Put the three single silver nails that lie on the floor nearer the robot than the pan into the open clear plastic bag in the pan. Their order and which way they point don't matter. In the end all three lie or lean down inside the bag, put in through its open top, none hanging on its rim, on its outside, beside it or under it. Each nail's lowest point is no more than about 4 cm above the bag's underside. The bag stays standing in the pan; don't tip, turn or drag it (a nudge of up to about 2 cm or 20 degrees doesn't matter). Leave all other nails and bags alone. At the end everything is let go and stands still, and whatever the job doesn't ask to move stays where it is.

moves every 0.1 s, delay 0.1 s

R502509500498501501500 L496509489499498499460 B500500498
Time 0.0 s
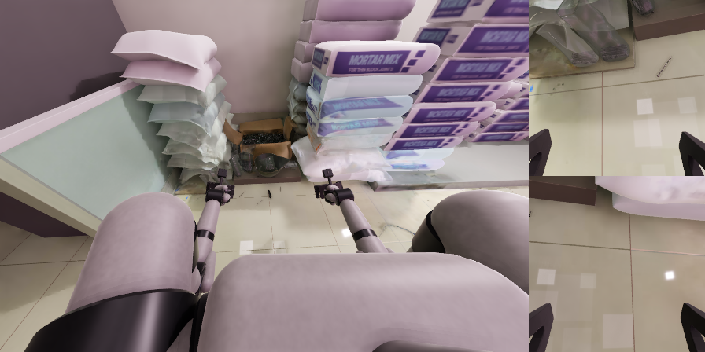C545 R581661387509567574598480506089e574606270 L438660384482566573597524501089e454607268

R505519498496503502500 L493519477498496497460
R504516498497503502500 L494518479498497497460
R505514501498504502500 L494519478498497496463
R507517502498504503500 L492517477499496496480
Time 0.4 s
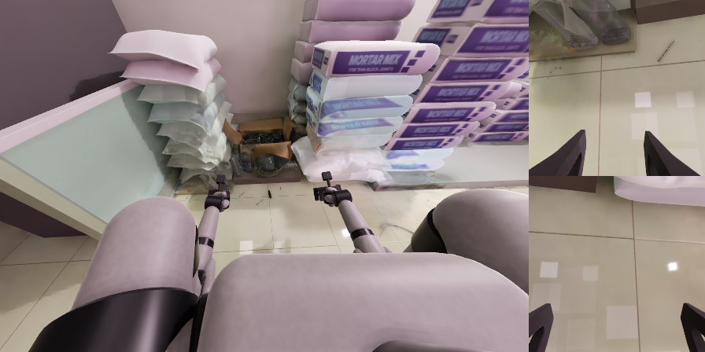C545 R581668386510571570598483504089e573606272 L437667377482569571598521504027e455609262

R507522500496505503500 L489521472499495496493e510509479
R506514500497503502500 L494519478498497497500e510508485
R505513502498503502500 L496518480499497497500
R506519502497504502500 L498517480500497496500
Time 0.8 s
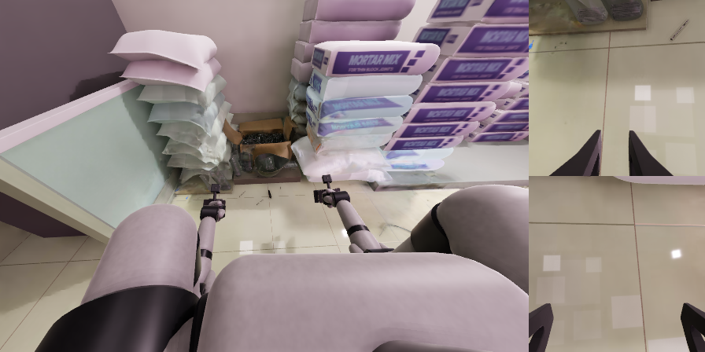C545 R583674386511574566599485500089e570604277 L432674368479570568598519510019e457611256

R507525499495505503500 L492522473498495496500
R503515500497503503500 L495518478498497496500
R503513503498503503500 L496517481499497496500
R505519502497504503500 L494520479499496496500
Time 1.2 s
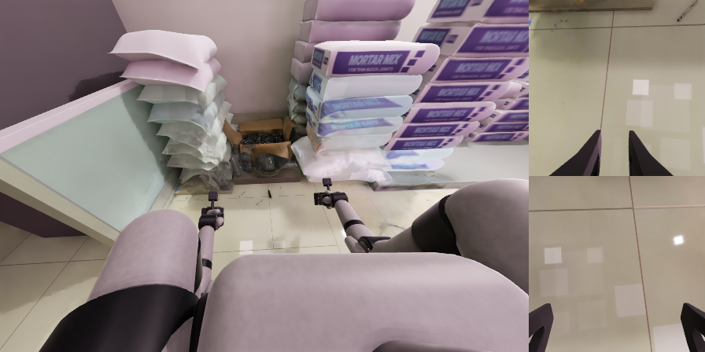C545 R585682385512578562599487496089e568601283 L430680360478572566598517514019e458613252

R505523500496504503500 L492525473498495495500
R500513502498502503500 L498521479498497496500
R501516504498502503500 L497525478498497496500
R504522501496504503500e497513513 L494525479499497496500
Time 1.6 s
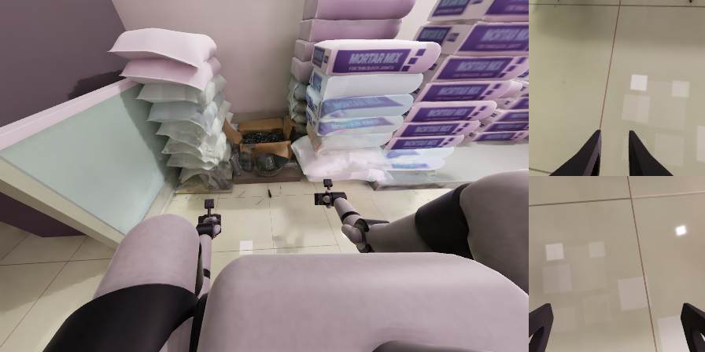C545 R593683382514581557599490491089e571593288 L433682350478574563597514517019e464611245

R504528500496505503500e497514517 L491530475498496496500
R499523499497503503500 L498529478497497496500e507525487
R499524500497502503500 L497528480498497496500e507525487
R503522499497503503500 L494527480499497496500
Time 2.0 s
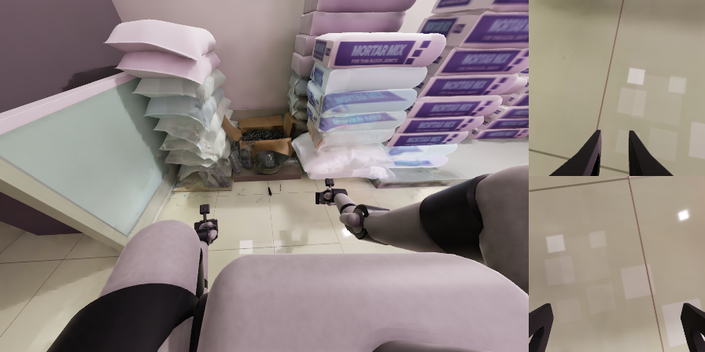C545 R595689380514584552599492486089e570593293 L430689341478576561597510522019e465617239

R501519501497503503500 L497521486499498497500
R499525499496503504500 L498527481498498497500
R499520498497502503500 L499518488499498497500
R502523498496503503500 L496524483499497497500
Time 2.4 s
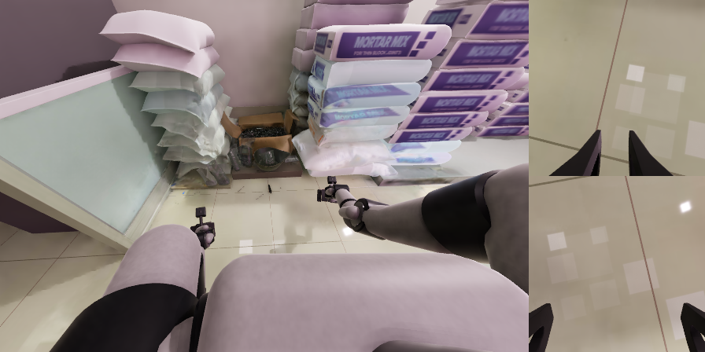C545 R593682382514586549598494482089e564586296 L423683339478577560597509524019e461613237

R502524497497503503500 L496530479499497496500
R502521500497503503500 L496524484499498497500
R502523499496503503500 L498527482498498496500
R502517501497503502500 L500517491500499497500
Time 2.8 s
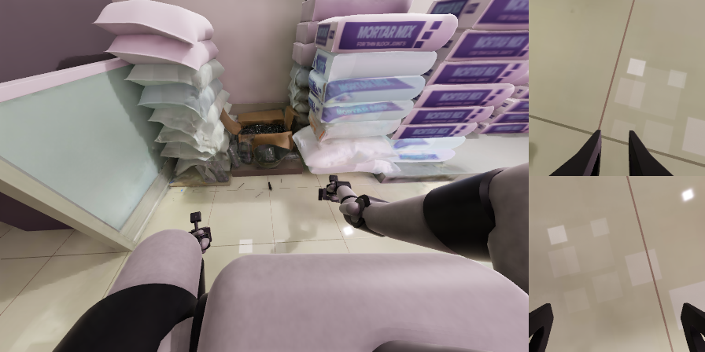C544 R593680384513588545598495481089e565583300 L421682331477579557595506530019e463612232

R501514499498502502500 L499512494
R501517496498502502500 L500520488499498497500
R502515497497502502500 L499515490499498497500
R502521497497503503500 L497523483498498497500
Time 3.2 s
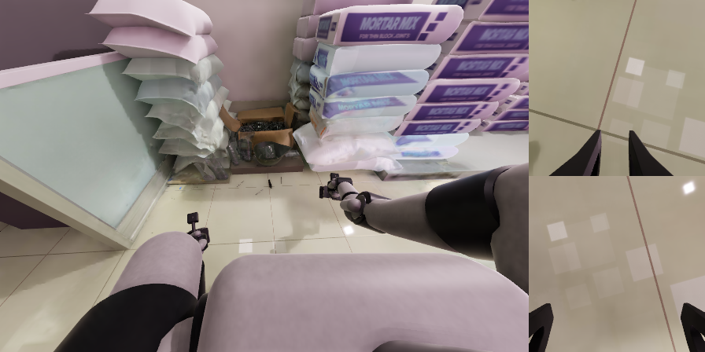C545 R596679383513589543598496479089e568584300 L422682328477579556595506531019e466614230

R502517499497503502500 L500517490500499497500
R503522497496504503500 L498523485499498497500
R503519497497503502500 L499519489499498497500
R505519498497504502500 L498521487499498497500
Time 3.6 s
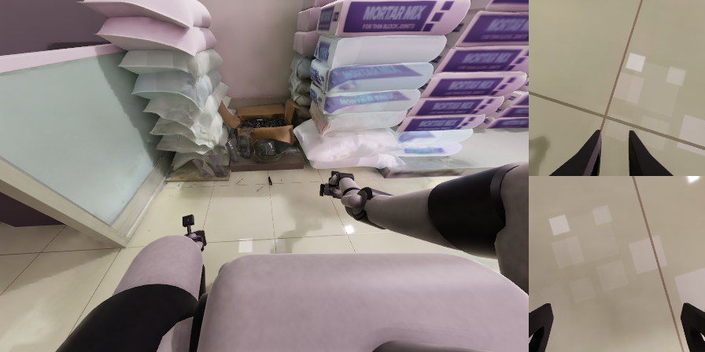C546 R598674378512591539597498475089e568579296 L421677322478581555595505531019e465611224

R506518498497504502500 L499520487499498497500
R505517499497503501500 L499520487499498497500
R505516498498503501500 L501519489499499497500
R503515496498503501500 L501515492500499497500
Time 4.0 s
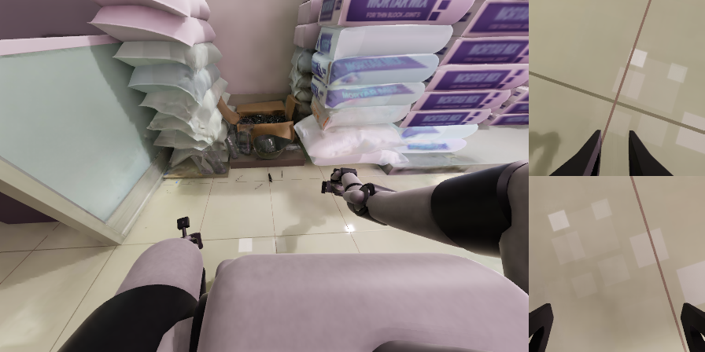C544 R597667386511593536597499474089e568574304 L418672321476582552593504536019e466608226

R503513496498503501500 L501512493
R502511496498502501500 L501510494
R502510497 L502510495500499497500
R502510496498502501500 L501509494
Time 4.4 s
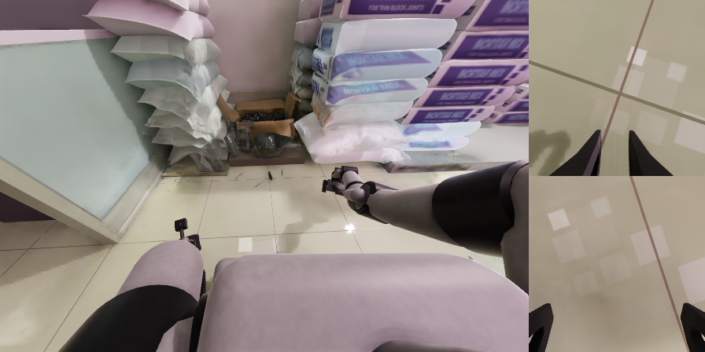C545 R597669382511593535596499472089e567576301 L416673316477582552593503537019e465611221

R502509497498502501500 L501509494
R502507498 L502508496
R502506497 L502505497
R502504496 L502502499
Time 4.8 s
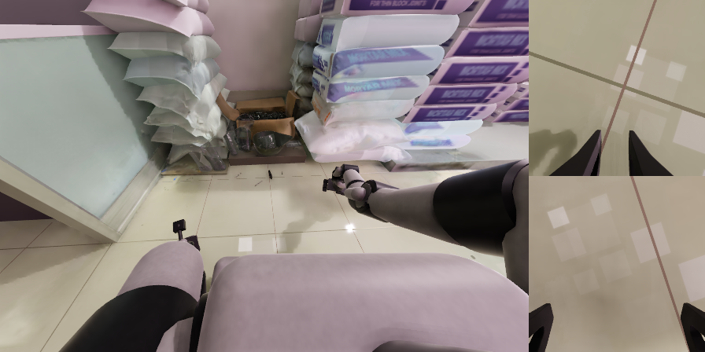C545 R596666385511593534596499472089e567574304 L415671316477582552593502538019e465609222

R501504496 L503501500
R501504497 L503501500
R501504497 L503501499
R501503497 L502501499
R501503498 L501502499
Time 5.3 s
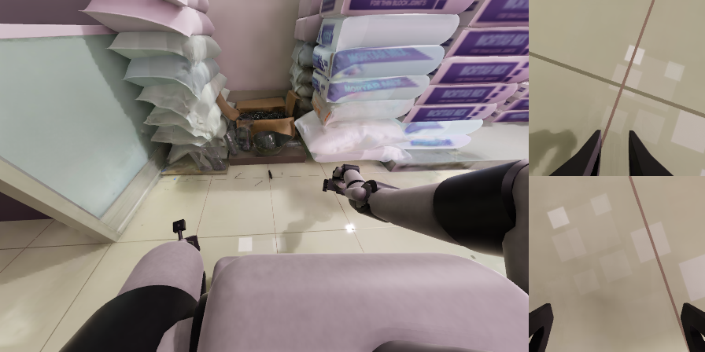C545 R596666384511594534596499471089e567574304 L415671316478583552593501538019e465609222

R500503498 L501502500
R500502499
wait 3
B504498498
B509496494
B513494492
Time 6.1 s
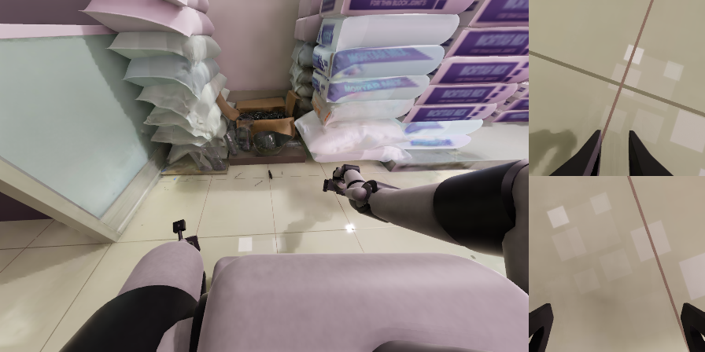C545 R597666384511594533595499470089e568574304 L416671316478583552593501537019e466609223

B517493491
B518492490
B518492490
B518492490
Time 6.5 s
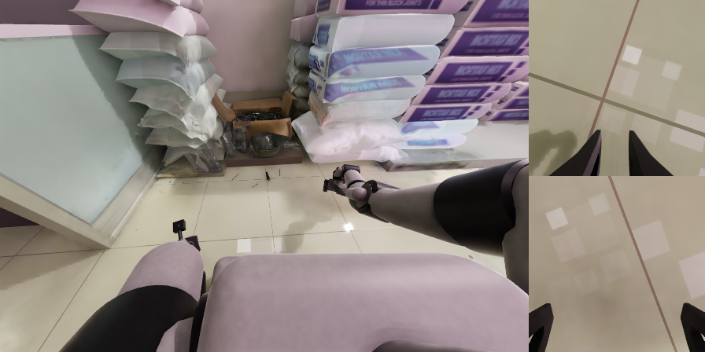C545 R598668382512594533595499468089e566575302 L415672318480583552594501535019e463610223

B518492490
B518493490
B518493490
B518493490
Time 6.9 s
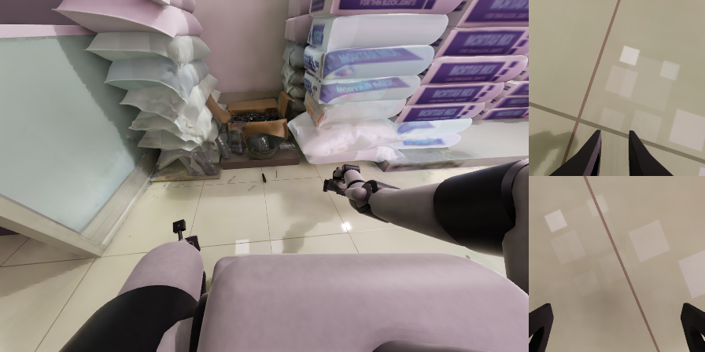C545 R600667385511594533595499470089e571574305 L419672317478583552593501537019e469609223

B518492490
B518492490
B518492491
B518492491
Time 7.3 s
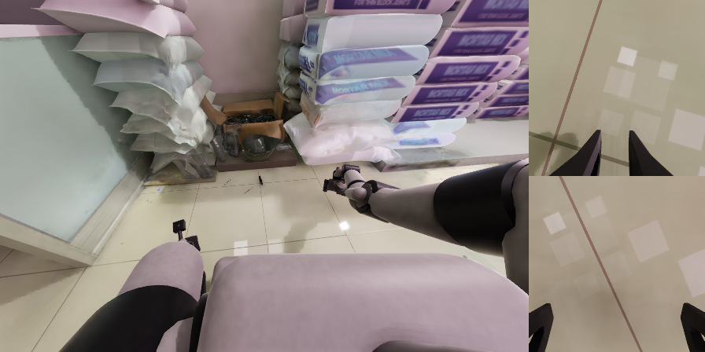C545 R596667384511594533595500470089e567574304 L415672316478583552593501537019e465609222

B518492490
B518492490
B518492490
B518493490
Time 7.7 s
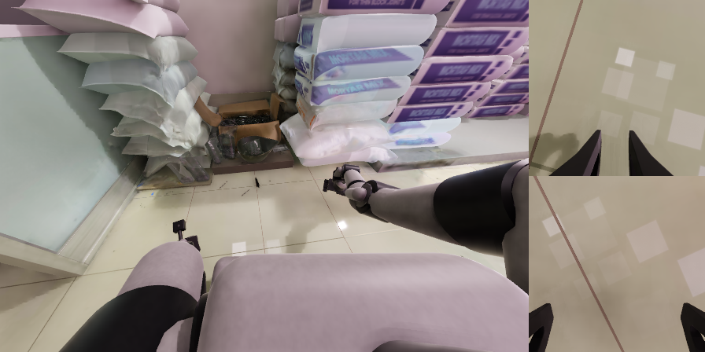C545 R599667383510594533596499472089e571574302 L419672312477583552592501539019e470610219

B518493490
B518493490
B518492491
B518492491
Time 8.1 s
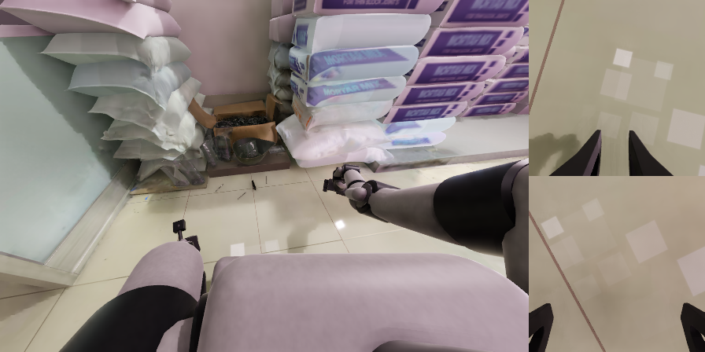C545 R599666384511594533595499469089e569573304 L417671317479583552593501537019e467609223

B518492490
B518492490
B518493490
B518493490
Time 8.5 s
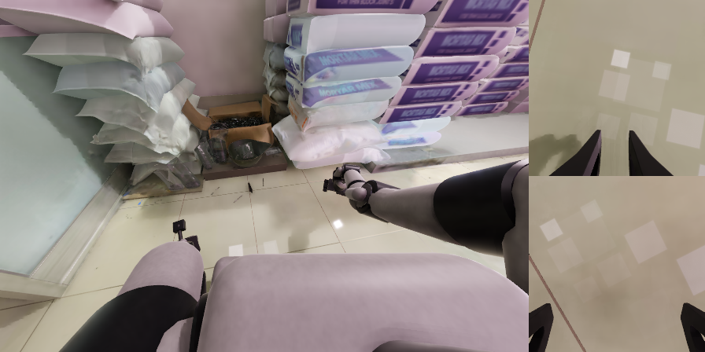C545 R602665383511594533595499470089e572572303 L420670316479583552593501537019e470608221

B518493490
B518492490
B518492490
B518492491
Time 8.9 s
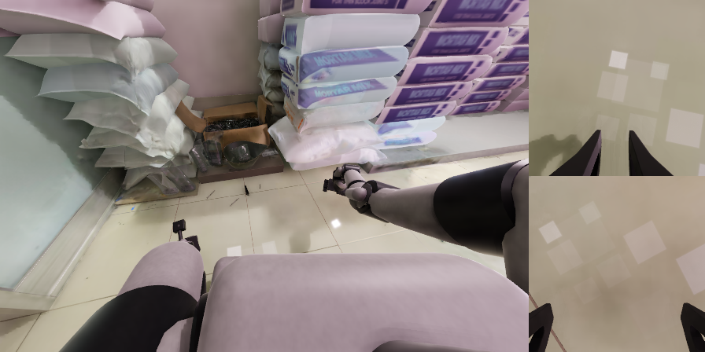C545 R598666384511594533595499470089e569573304 L417671317478583552593501537019e466609222

B518492491
B518493490
B518493490
B518493490
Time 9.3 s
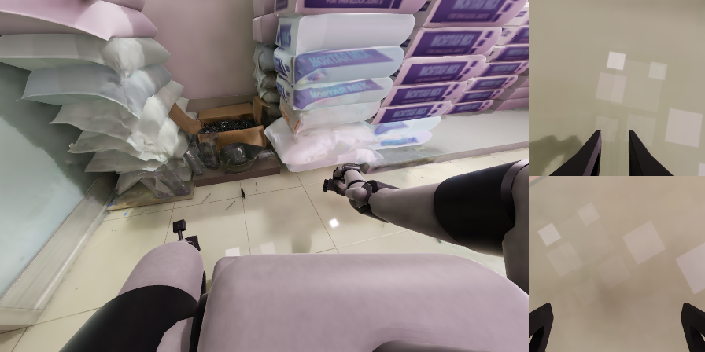C545 R597665385511594533595499470089e567572305 L416670317478583552593501537019e465608223

B518492490
B518492490
B518492491
B518492491
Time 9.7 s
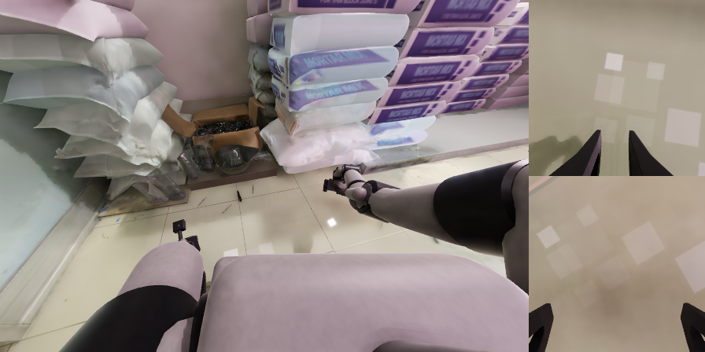C545 R601668385511594533596499471089e572575305 L420672317478583552593501538019e470610223

B518493490
B518493490
B518493490
B518492490
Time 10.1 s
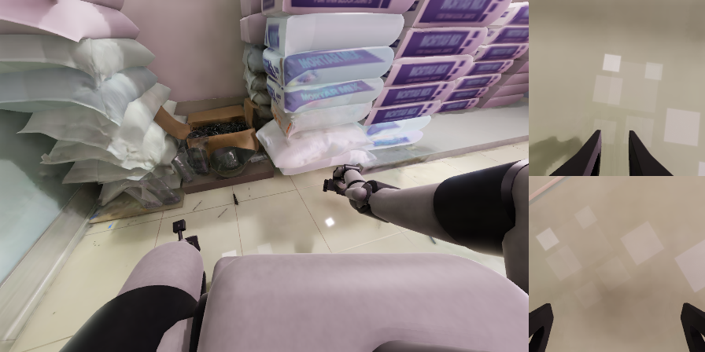C545 R596669383511594533595499470089e567576303 L415673315478583552593501537019e465611221

B518492490
B518492490
B518493490
B518493491
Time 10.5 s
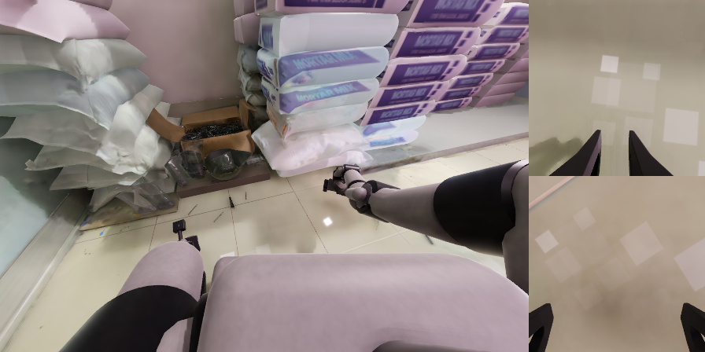C544 R598664387511594533596499470089e569571307 L417669319478583552593501538019e467606225

B518493491
B518492490
B518492490
B518492490
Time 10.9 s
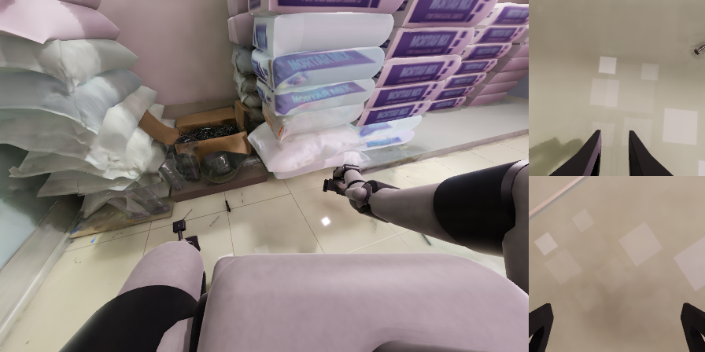C545 R598666384511594533596499471089e569573304 L417671315478583552592501538019e468609221

B518493490
B518493491
B518493491
B518492490
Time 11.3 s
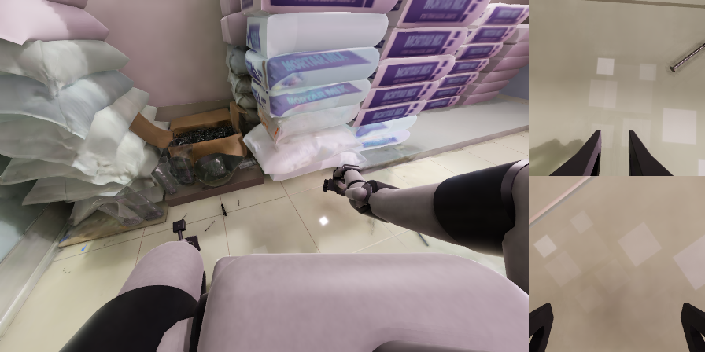C545 R596667384511594533595499470089e567574304 L415671316478583552593501537019e465609222

B518492490
B518492490
B518493490
B518493490
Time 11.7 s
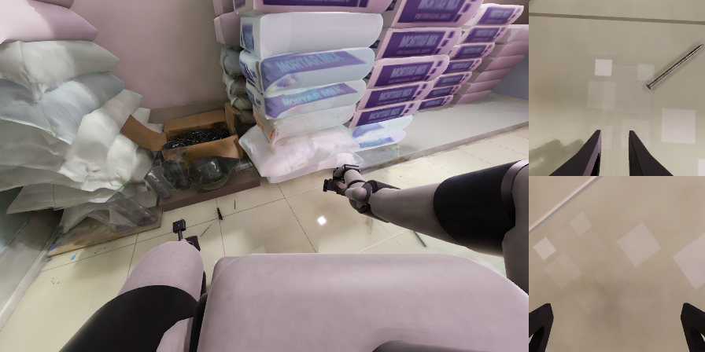C545 R599667383511594533595499470089e569574303 L417672315478583552593501537019e467609221

B518493490
B518493490
B518492490
B518492490
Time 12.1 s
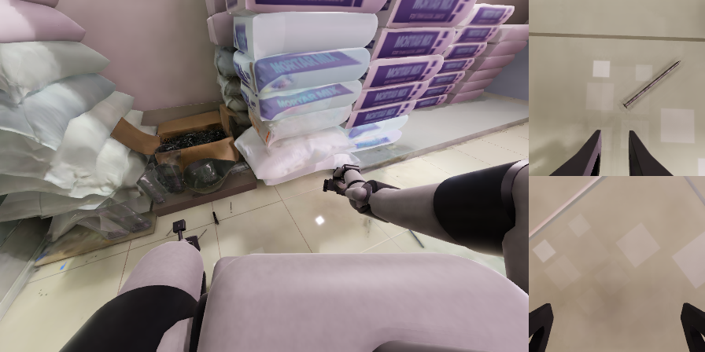C545 R600670383511594533595499470089e570577303 L418675316479583552593501537019e468613221

B518492491
B518493491
B518493490
B518493490
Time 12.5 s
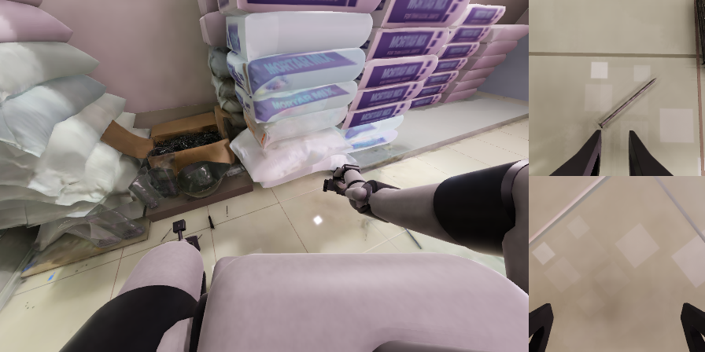C545 R597666388511594533596499470089e568573308 L416670320478583552593501538019e466608226

B518493490
B518493490
B518493490
B518492490
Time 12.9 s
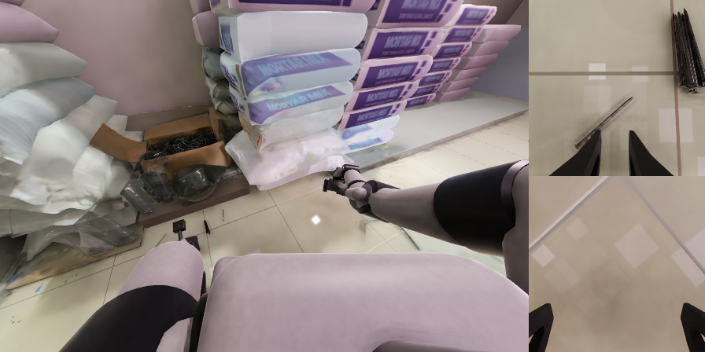C545 R598666383511594533595499470089e568573303 L417671316479583552593501537019e466609222

B518492490
B518492490
B519493491
B519493491
